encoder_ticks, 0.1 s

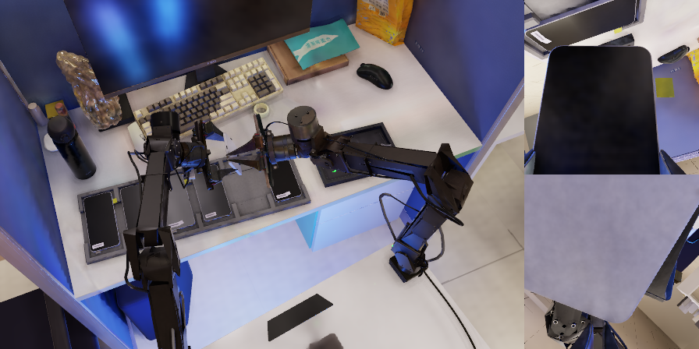R joints 27 85 57 15 -35 126, 353 -6 260, 42 88 -20, -70 18 -69, 7. L joints -22 124 114 -52 50 -99, 405 -25 183, -8 -84 -54, 90 -29 33, 76. Camera -226 225 1209, 45 -24 -86, -48 -88 -1
2350,3010,2694,2224,1649,3485,7,1800,3455,3349,1459,2618,921,76

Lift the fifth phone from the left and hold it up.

2339,3021,2693,2240,1608,3602,0,1800,3455,3349,1459,2618,921,62
